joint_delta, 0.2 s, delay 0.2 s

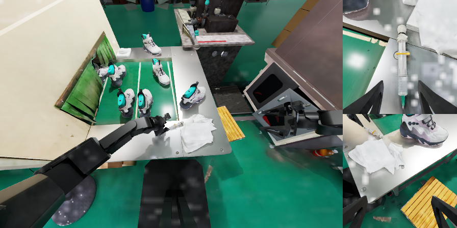R joints -53 86 90 -88 -43 43 -16, 416 -410 212, 37 67 -64, 88 -48 0, 92. L joints 15 -30 -49 91 27 -23 -39, 451 55 50, 27 -59 -77, -91 -41 0, 49. Torso joints 13. Base. Camera 219 25 616, 49 0 -87, 0 -100 0

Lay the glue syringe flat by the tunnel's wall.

R500500500500500500500501 L514541480423471494537501 B500500500
